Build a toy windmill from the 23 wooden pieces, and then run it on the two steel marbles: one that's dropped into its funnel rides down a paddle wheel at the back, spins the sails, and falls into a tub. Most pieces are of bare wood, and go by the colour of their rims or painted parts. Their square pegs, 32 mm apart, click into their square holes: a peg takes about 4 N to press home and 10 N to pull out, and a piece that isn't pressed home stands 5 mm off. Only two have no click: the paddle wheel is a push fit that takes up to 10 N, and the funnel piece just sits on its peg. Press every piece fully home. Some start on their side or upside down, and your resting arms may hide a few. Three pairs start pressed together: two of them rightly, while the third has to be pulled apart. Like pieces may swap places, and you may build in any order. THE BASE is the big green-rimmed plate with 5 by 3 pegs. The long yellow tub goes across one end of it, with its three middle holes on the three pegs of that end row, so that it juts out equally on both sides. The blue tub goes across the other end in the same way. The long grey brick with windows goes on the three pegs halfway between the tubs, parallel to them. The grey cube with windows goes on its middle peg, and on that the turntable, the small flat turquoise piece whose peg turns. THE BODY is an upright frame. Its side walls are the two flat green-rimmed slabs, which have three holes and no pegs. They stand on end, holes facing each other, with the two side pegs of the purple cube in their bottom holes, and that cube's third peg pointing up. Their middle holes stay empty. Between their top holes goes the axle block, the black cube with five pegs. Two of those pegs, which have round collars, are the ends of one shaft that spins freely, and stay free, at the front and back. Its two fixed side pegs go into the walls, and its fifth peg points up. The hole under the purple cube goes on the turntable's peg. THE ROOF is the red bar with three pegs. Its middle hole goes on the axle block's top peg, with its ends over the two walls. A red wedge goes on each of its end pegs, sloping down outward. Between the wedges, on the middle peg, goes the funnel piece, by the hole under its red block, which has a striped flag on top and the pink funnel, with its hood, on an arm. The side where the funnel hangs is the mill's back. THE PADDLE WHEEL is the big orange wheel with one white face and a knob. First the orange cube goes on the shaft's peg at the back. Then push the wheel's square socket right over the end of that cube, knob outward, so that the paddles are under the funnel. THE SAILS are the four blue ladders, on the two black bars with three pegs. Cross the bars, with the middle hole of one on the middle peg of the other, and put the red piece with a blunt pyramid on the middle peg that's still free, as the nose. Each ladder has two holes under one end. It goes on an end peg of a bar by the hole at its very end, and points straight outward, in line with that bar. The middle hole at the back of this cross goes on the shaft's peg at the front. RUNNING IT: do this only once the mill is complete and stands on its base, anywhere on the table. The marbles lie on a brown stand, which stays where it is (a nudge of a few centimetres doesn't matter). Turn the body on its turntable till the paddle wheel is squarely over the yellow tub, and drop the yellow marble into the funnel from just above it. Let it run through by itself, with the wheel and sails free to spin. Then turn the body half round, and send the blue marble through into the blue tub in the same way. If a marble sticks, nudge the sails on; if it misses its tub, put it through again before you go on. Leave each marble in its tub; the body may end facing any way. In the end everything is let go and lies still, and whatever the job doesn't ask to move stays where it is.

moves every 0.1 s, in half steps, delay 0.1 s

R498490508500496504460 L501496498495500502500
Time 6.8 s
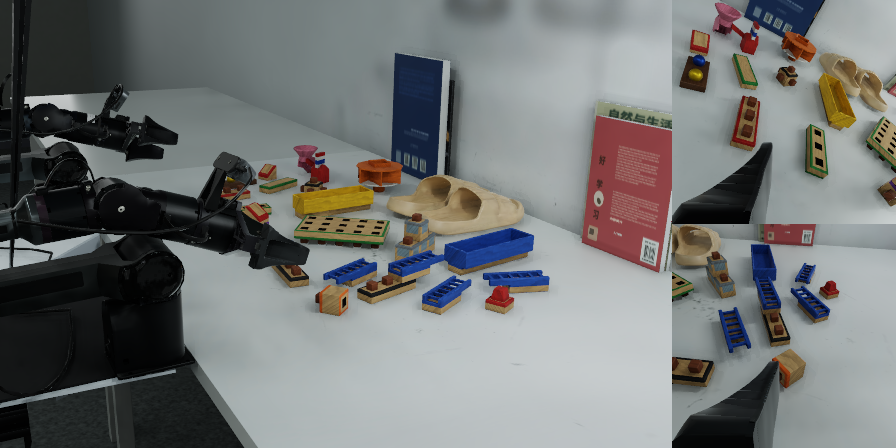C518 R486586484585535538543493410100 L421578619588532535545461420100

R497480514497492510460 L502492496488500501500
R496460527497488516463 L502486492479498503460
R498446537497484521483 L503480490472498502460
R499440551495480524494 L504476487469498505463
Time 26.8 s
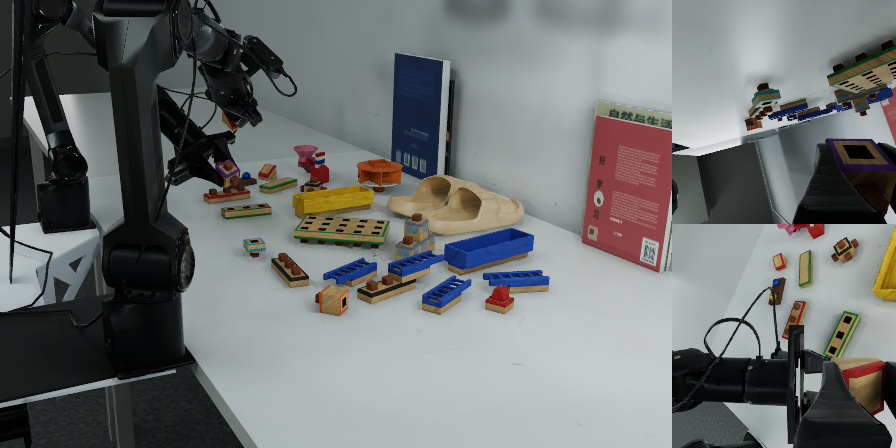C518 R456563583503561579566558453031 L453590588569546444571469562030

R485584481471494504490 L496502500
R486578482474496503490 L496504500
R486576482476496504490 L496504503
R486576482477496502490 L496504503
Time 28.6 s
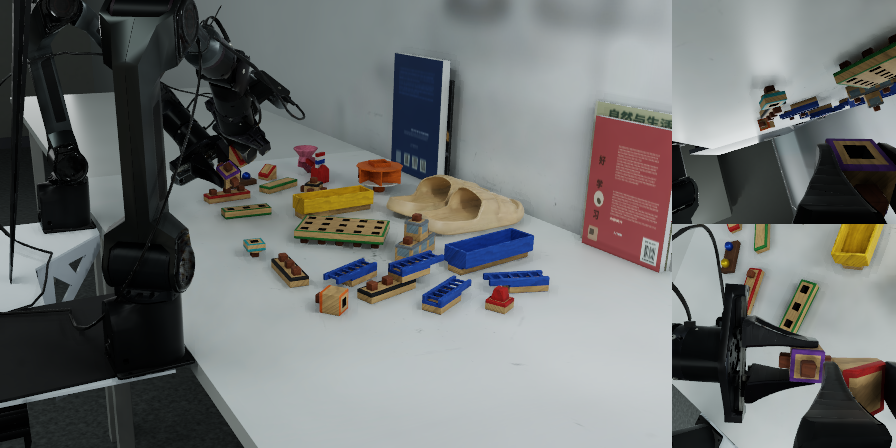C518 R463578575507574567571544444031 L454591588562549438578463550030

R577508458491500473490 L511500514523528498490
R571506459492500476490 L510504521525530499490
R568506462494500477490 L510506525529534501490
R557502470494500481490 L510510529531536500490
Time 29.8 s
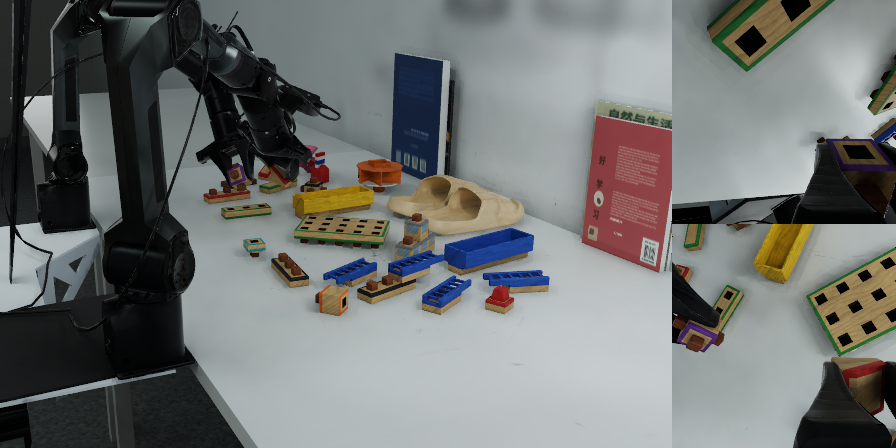C518 R480582565520577560578525442031 L457595601523579443588458477031

R506490501 L514508531536542500490
R504492502 L514506536537542498490
R501494503 L515506537537542498490
R499496502 L517506537537542498490
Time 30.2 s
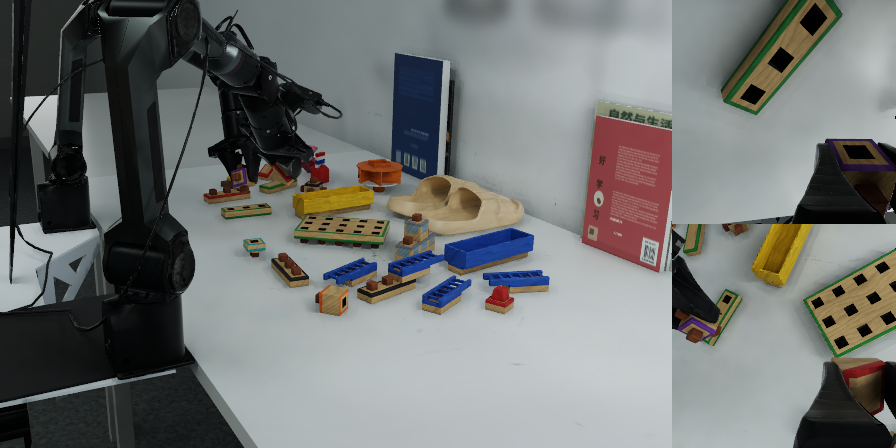C518 R480581565521577560577525442031 L459597606510588454579465450031

R499496502 L519506538537540498490
R499496502 L519504538537540498490
L521504539537540498490
L522502537536542495490
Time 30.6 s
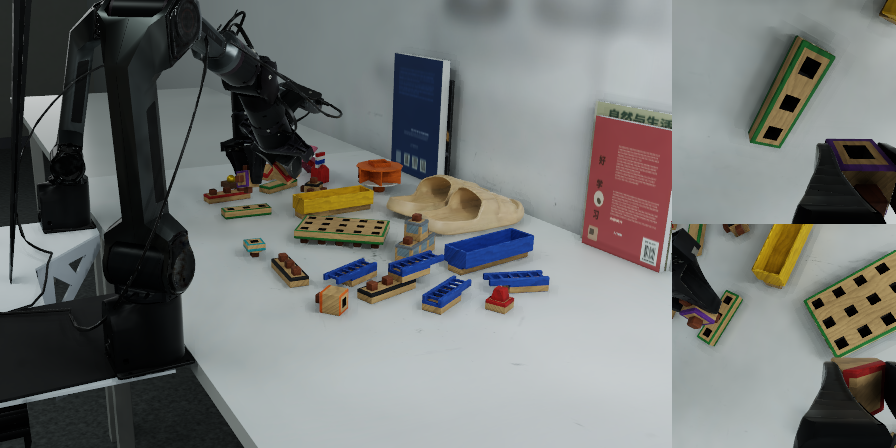C518 R481581565521577560577525442031 L460598611502595468568475431031

L522502537536542495490
L523502536535542497490
L527502536535542497490
L526506528530536497490
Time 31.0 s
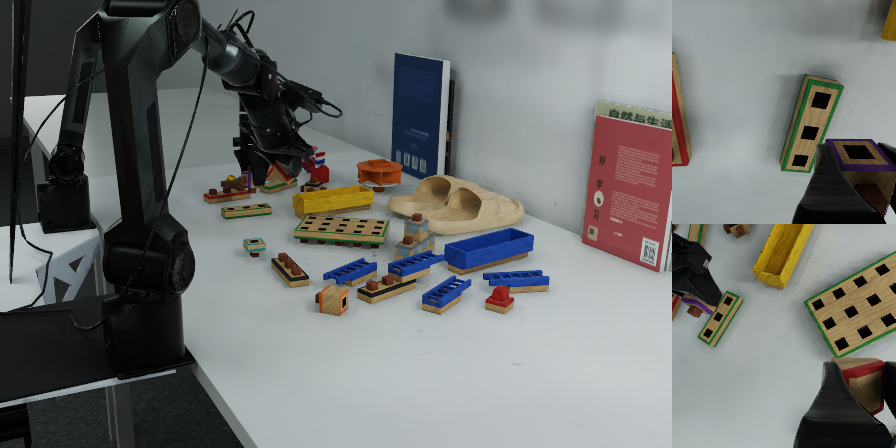C518 R481581565521577561577525442031 L462600617495599487548491413031

L524510523524528496490
L525510517518520495490
L523504511512514493490
L525504508509510491490
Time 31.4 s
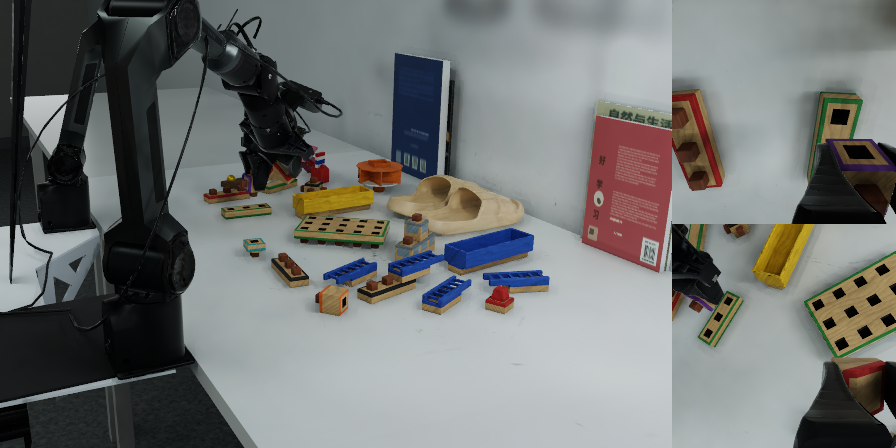C518 R481581565521577561577525442031 L463603620491600496538500407031

L524506505507506490490
L521510503504504491490
L519514503504504493490
L515510501504504493490
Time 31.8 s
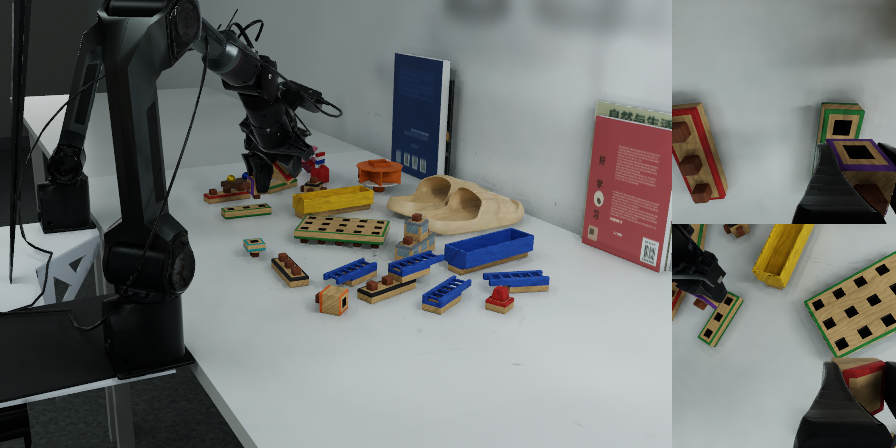C518 R481581565521577561577525442031 L464604620493600498536500407031

L514504503504504493490
L513500502504504493490
L515498501504502493490
L515498501504502493490
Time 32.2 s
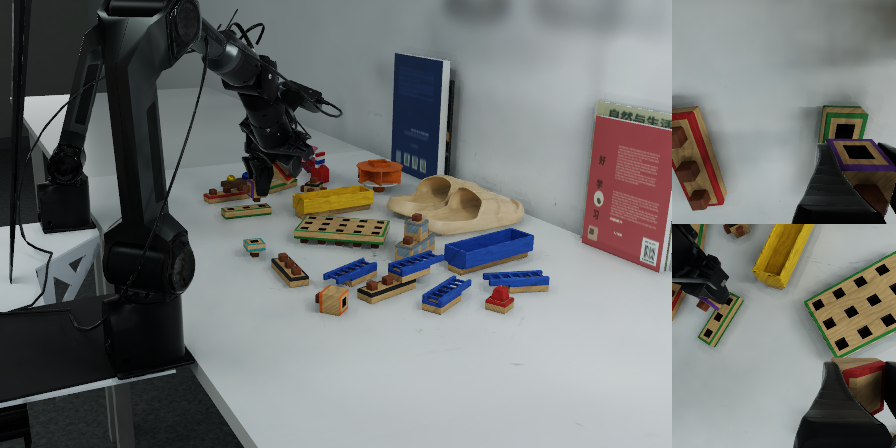C518 R481581565521577561577525442031 L464605620493600498536500407031

L515498501504502493490
L513498502503502495490
L506498501
L504498502
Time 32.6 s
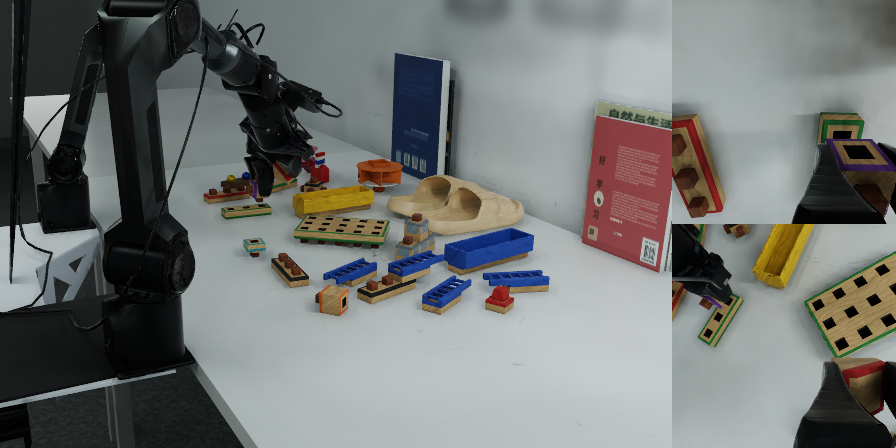C518 R481581565521577561577525442031 L465605621495600499535501406031

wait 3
L504502497501502498490
L506504496502504496490
L506506496
L501508498
